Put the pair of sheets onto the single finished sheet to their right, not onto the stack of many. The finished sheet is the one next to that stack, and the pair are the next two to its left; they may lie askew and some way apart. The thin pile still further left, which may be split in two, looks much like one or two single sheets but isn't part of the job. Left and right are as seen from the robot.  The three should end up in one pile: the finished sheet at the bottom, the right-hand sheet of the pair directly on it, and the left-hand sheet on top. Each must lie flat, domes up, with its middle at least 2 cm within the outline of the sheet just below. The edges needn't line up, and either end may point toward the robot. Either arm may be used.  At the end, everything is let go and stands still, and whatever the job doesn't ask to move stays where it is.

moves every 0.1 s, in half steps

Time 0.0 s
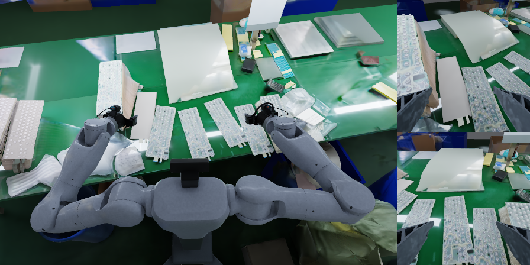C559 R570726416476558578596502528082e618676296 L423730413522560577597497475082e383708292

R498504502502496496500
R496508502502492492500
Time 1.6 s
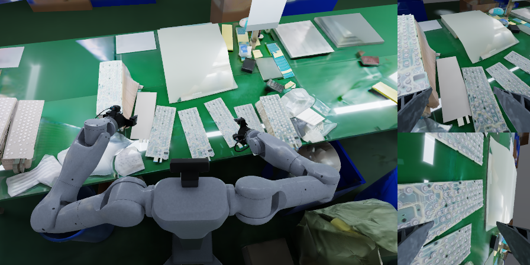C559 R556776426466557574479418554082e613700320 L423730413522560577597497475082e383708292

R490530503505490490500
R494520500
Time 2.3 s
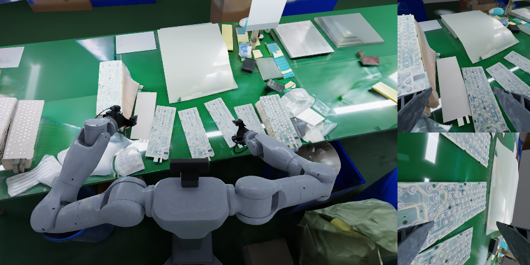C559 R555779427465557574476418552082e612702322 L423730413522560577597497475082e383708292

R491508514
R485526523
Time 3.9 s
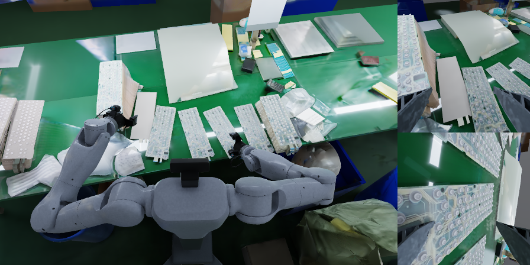C559 R551789411465556575476417550081e613702317 L423730413522560577597497475082e383708292

R520512421
R515508445
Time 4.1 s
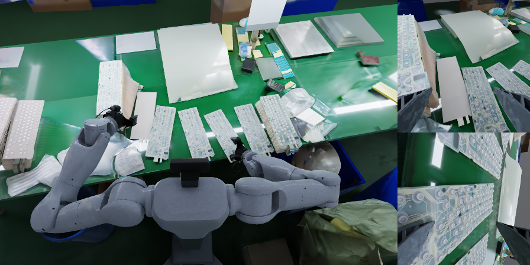C559 R552789404465556575476417551081e615700314 L423730413522560577597497475082e383708292

R512504465
R509486472
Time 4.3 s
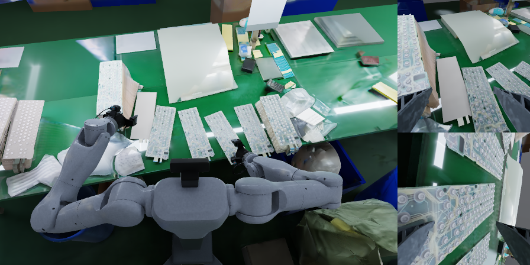C559 R553789401465557574476418552081e616698313 L423730413522560577597497475082e383708292

R509468472
R519472449512502505500
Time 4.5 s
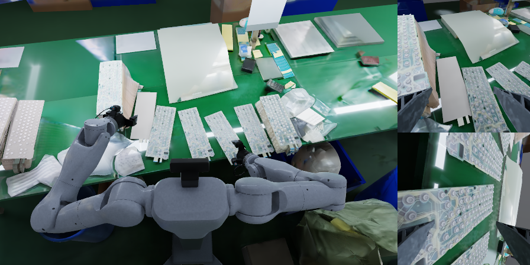C559 R554785398464555576477416550081e617695310 L423730413522560577597497475082e383708292

R528484425522502509500
R534514394525500511488
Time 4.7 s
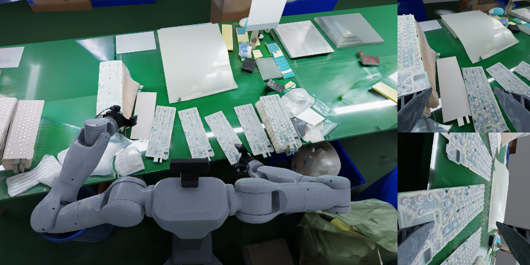C559 R556782391462544581481410540079e617692307 L423730413522560577597497475082e383708292

R536516392533500516488
R531536405531500516483
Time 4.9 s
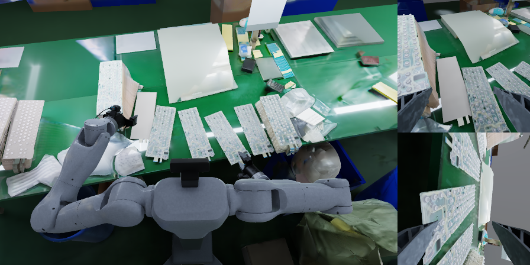C559 R560783381460530587487405527069e617695306 L423730413522560577597497475082e383708292

R520548429533500516489
R506564456533500518487
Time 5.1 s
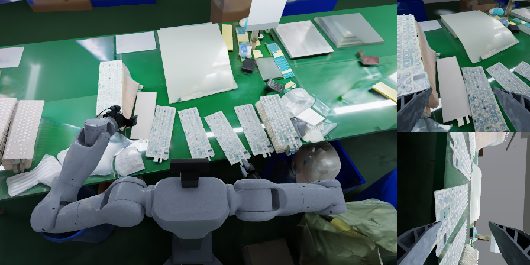C559 R562787376459515590493401514060e615703307 L423730413522560577597497475082e383708292

R501580472531500518491
R493564488521500511493
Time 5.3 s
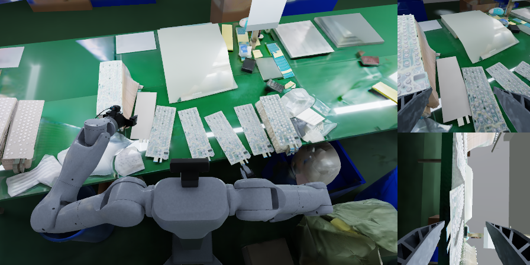C559 R563793374458504591498400503053e610714309 L423730413522560577597497475082e383708292

R490546491510500505500
R496518498
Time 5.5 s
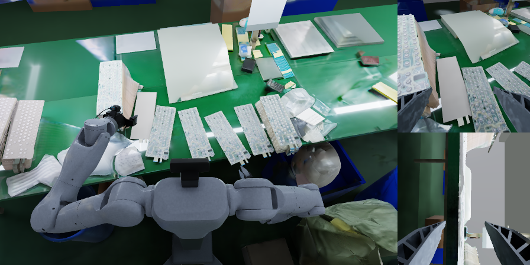C559 R562797373458500591500400500051e607720309 L423730413522560577597497475082e383708292

R498508500
hold
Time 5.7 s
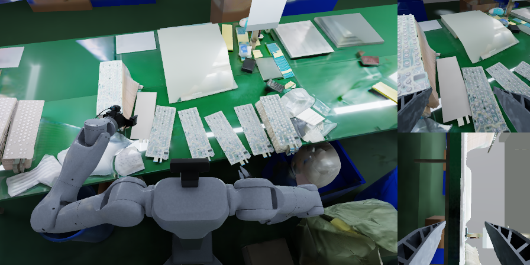C559 R562797373458500591500400500051e607721309 L423730413522560577597497475082e383708292

hold
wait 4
R495500510
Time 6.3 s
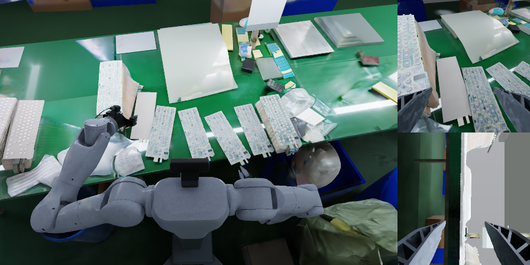C559 R562798373458500591500400500051e606721309 L423730413522560577597497475082e383708292

R489500521
R478498545500500500482
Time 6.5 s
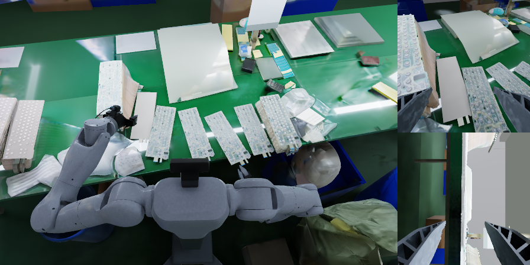C559 R560798376458501591499400501048e606721310 L423730413522560577597497475082e383708292

R469496562502500502482
R471492555504500502475
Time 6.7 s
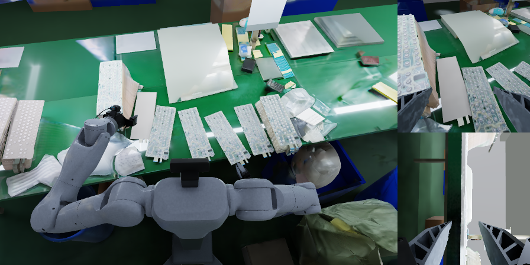C559 R557798381458500591500400501032e605722312 L423730413522560577597497475082e383708292

R480494539502498500483
R491498520500498500473e498504494
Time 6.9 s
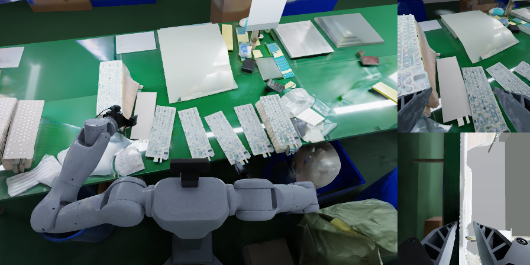C559 R556797385458500591500400500014e604723313 L423730413522560577597497475082e383708292

R496496508500500500480e501502488
R502500498500502500493
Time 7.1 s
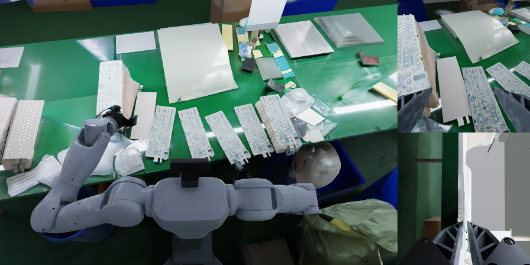C559 R555797385458500591500400500005e604723312 L423730413522560577597497475082e383708292

hold
R500484500
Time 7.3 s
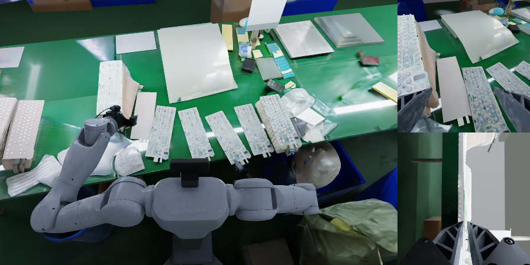C559 R555797385458500591500400500005e605723311 L423730413522560577597497475082e383708292

R500472498
R502466500
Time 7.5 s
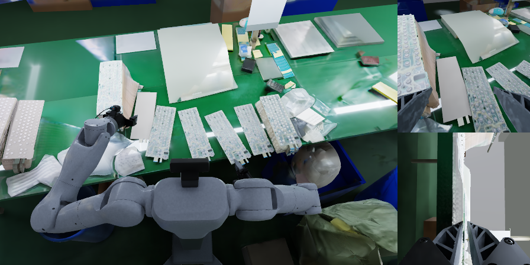C559 R555794385458500591501400500005e606720311 L423730413522560577597497475082e383708292

R504464502
R502476504
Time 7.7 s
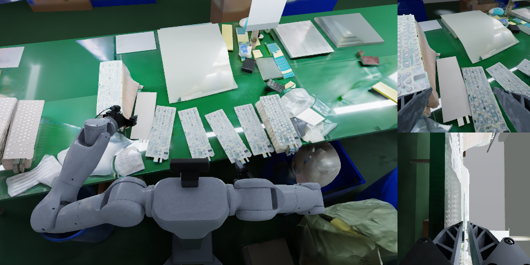C559 R555791385458500591501400500005e608718311 L423730413522560577597497475082e383708292

R502490504
R502496502
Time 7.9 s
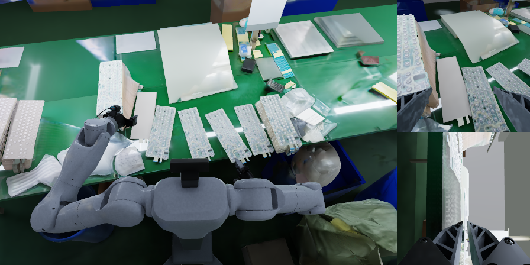C559 R556791385458500591500400500005e608718311 L423730413522560577597497475082e383708292

hold
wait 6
R514500503500502500497
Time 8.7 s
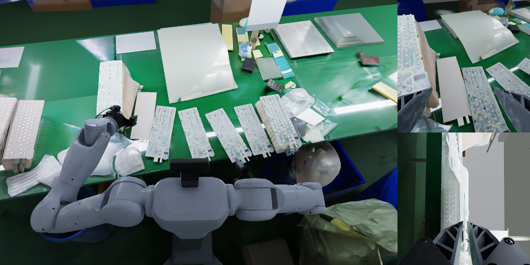C559 R556790385458500591500400500005e608717311 L423730413522560577597497475082e383708292

R530500504500504500497
R566502507500510500497
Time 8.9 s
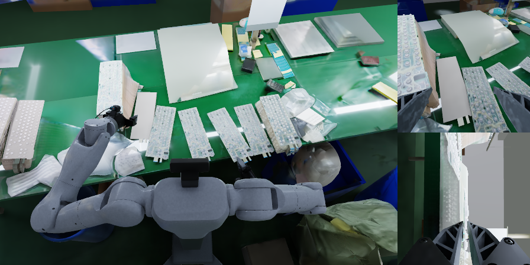C559 R560790386460499592501400500005e609717310 L423730413522560577597497475082e383708292

R590504509498514500497
R602504509498516498497
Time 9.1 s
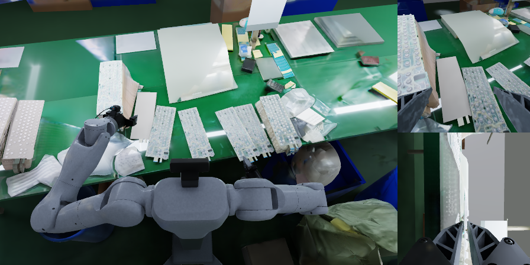C559 R569790387465500594501400500005e609716310 L423730413522560577597497475082e383708292

R604502511500516498497
R598510511500514498497
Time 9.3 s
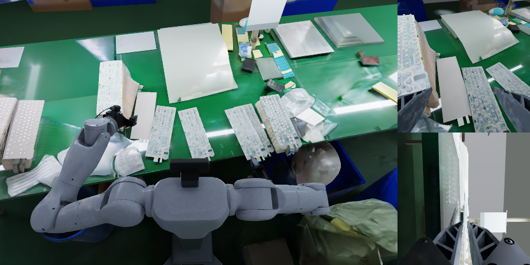C559 R580790389470499595501400500005e610715309 L423730413522560577597497475082e383708292

R588516511500512498497
R552524507498508498497
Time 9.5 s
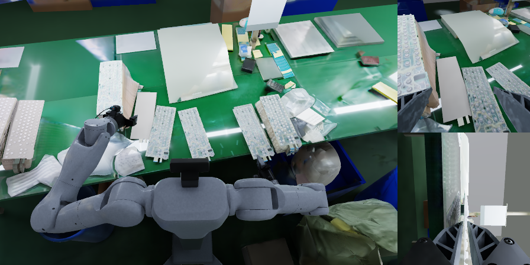C559 R588792390474500596500400500005e609716309 L423730413522560577597497475082e383708292

R522528503
R504524498
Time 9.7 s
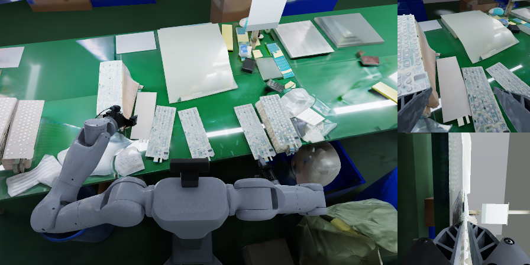C559 R589794390474500597500400500005e608717309 L423730413522560577597497475082e383708292

R500516498e491520489
R498510498500500502519e493514488
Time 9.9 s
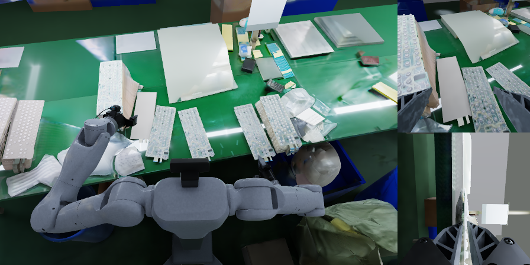C559 R589795391474500597500400500007e608719309 L423730413522560577597497475082e383708292

R500508494500502502519
R500506494500500500514
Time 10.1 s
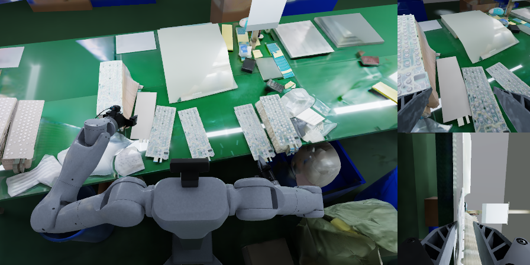C559 R589795390475500597500400500020e607719308 L423730413522560577597497475082e383708292

R500504496
R500504498
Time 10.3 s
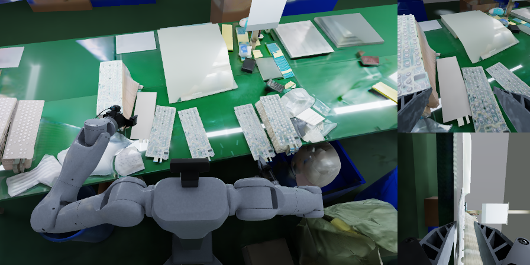C559 R589796390474500597500400499022e607720308 L423730413522560577597497475082e383708292

R498504498
hold
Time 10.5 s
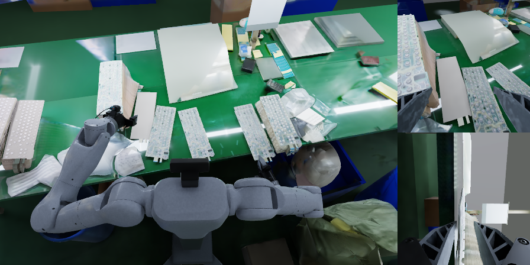C559 R589796390474500597500400500022e607720308 L423730413522560577597497475082e383708292

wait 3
R503500488
R505500478
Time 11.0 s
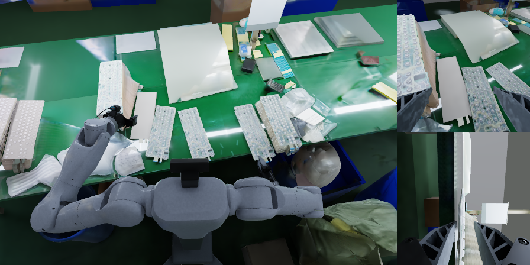C559 R589796389474499597500400499022e607720308 L423730413522560577597497475082e383708292

R506500458
R507500444
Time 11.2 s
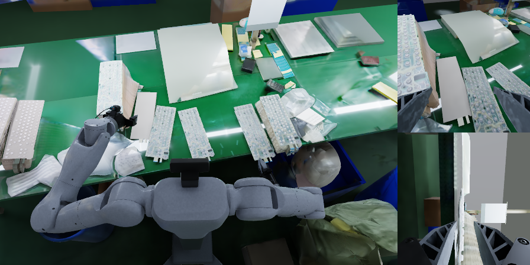C559 R590795385474499597500400499022e608719306 L423730413522560577597497475082e383708292

R479490451490500497507
R452478465482498495507
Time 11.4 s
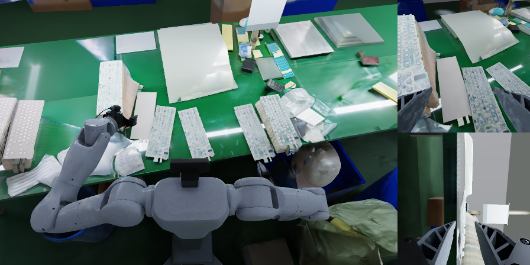C559 R586795380474504597499400504026e610715305 L423730413522560577597497475082e383708292

R419454482472496495520
R399442487462496490517
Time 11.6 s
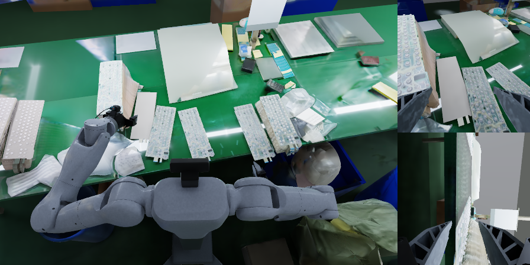C559 R577792378473517595495401516039e614706305 L423730413522560577597497475082e383708292

R379430508460494490525
R375432524460494490518
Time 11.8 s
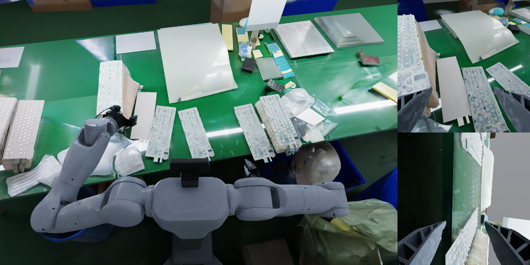C559 R564787378473534590490406532055e617697305 L423730413522560577597497475082e383708292

R367442549464496490525
R360452567466494490517
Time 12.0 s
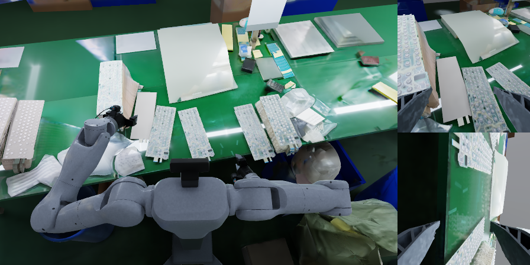C559 R552784382474549583485413546070e617695306 L423730413522560577597497475082e383708292

R352462576476494495516
R348468580486494497509
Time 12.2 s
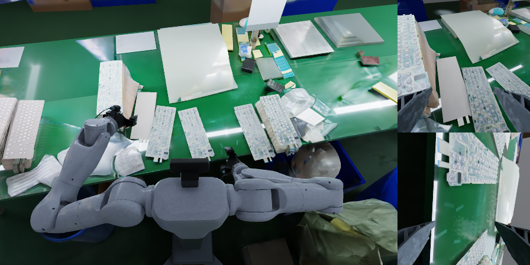C559 R539782389475558578480418554080e614702311 L423730413522560577597497475082e383708292

R344480572496494502505
R344482568504494506500
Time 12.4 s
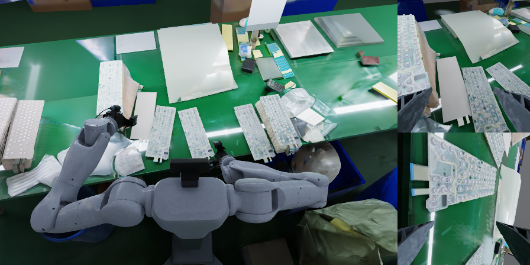C559 R524781396474558577480419555082e608713319 L423730413522560577597497475082e383708292

R365492551502494506500
R381494546502494504500
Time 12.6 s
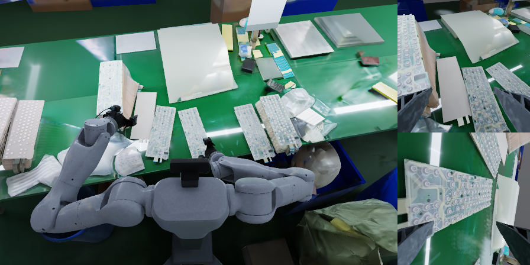C559 R512781401472558576480419554082e601720326 L423730413522560577597497475082e383708292

R422496532e448546537
R453494518e467530514
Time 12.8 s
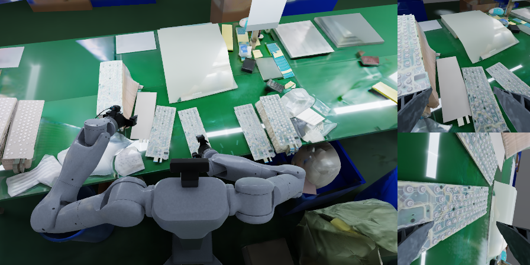C559 R505780404471557577479418553082e596724330 L423730413522560577597497475082e383708292

R482500505
R494500502
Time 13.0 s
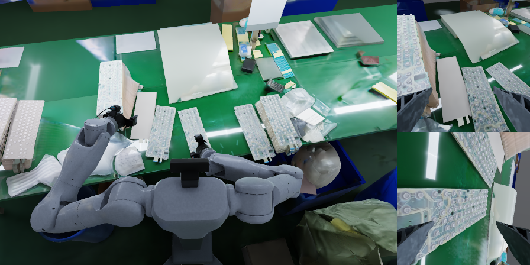C559 R504780404470557576480418553082e595726330 L423730413522560577597497475082e383708292

hold
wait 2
R497504510
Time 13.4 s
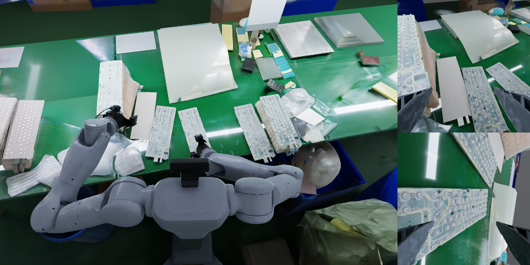C559 R504781404471557576480418554082e595726331 L423730413522560577597497475082e383708292

R493506518
R487520527
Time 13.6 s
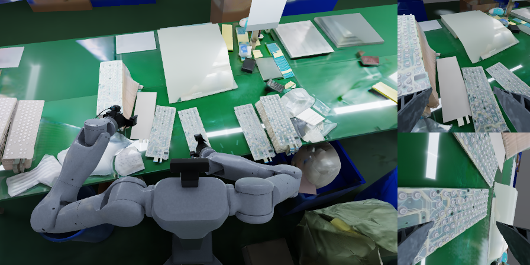C559 R503782406471557576479418554082e594727331 L423730413522560577597497475082e383708292

R484532535
R489536523
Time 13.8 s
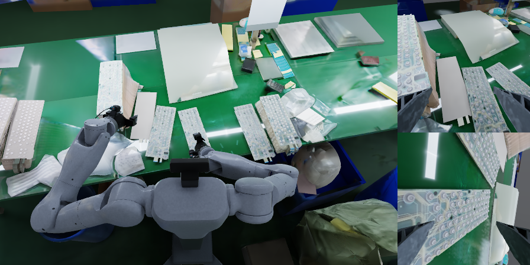C559 R502785409471557577479418553082e591728332 L423730413522560577597497475082e383708292

R494534508
R498530498e491520484
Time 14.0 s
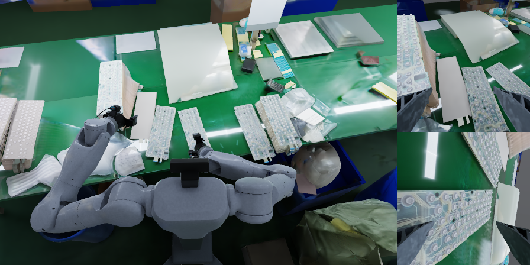C559 R501788410471557577479418553082e590730332 L423730413522560577597497475082e383708292

R500524496e493516482
R515516481
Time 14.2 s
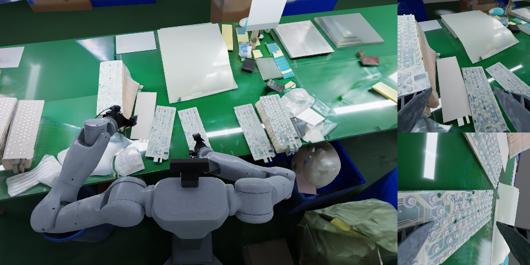C559 R501789410470556577480417552082e590731330 L423730413522560577597497475082e383708292

R532514466
R551514451
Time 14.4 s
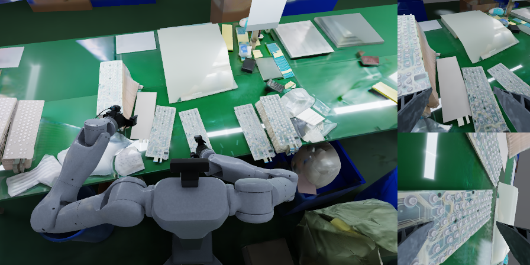C559 R504789407470555578480417552082e593730327 L423730413522560577597497475082e383708292

R561514443
R563516439
